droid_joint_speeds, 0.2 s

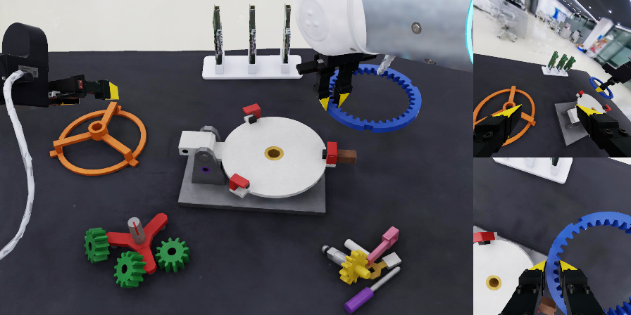R joints 41 -62 -30 75 -16 22 15, 748 -161 117, -1 0 -100, 24 -97 0, 19. L joints 19 -26 -7 113 12 84 26, 708 240 193, 55 -53 -65, -36 -85 39, 85. Camera 128 17 686, 66 0 -75, -4 -100 -3

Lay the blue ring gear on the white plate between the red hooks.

[0.15, -0.08, 0.01, -0.06, 0.13, -0.10, 0.41, 1.00, 0.00, 0.00, 0.00, 0.00, 0.00, 0.00, 0.00, 0.00]
